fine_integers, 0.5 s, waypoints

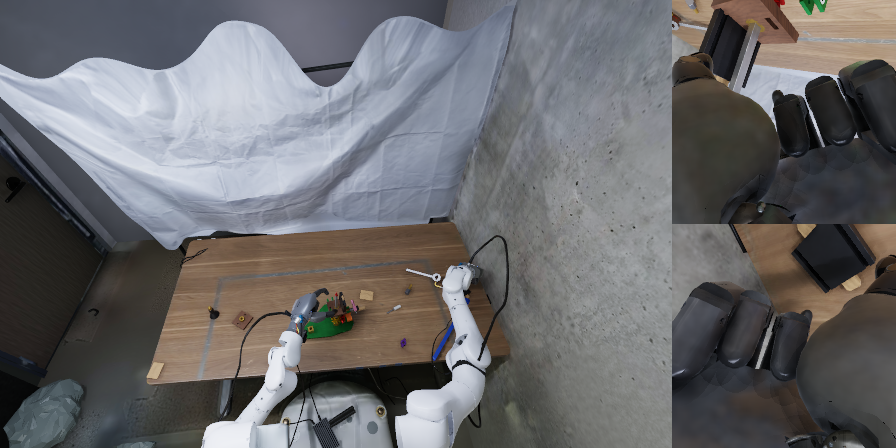R 619 -611 61, -23 -10 -97, -48 88 2, 72, tips -80 -125 220, -80 -211 221, -31 -144 124, -10 -148 121, 4 -150 111. L 476 -11 214, 27 -66 -70, 93 38 1, 68, tips -61 123 229, -60 204 230, -23 143 133, -4 147 129, 11 154 118. Camera -90 -40 1311, 67 -1 -75, -6 -100 -3
61906,-61070,6057,7228,-28041,559,7175,-7976,-12537,22031,-7975,-21106,22144,-3140,-14393,12427,-994,-14816,12135,428,-14950,11077,47556,-1108,21394,13547,20012,-5603,6817,-6102,12294,22877,-5983,20396,22994,-2279,14324,13315,-355,14706,12926,1059,15437,11752

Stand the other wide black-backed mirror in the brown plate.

62460,-61902,5657,6849,-27998,821,7379,-7974,-12544,22032,-7960,-21071,22149,-3142,-14400,12415,-988,-14802,12157,423,-14969,11059,47530,-1108,21449,13548,20006,-5598,7018,-6094,12315,22877,-5968,20364,22995,-2284,14330,13303,-355,14706,12926,1053,15450,11740
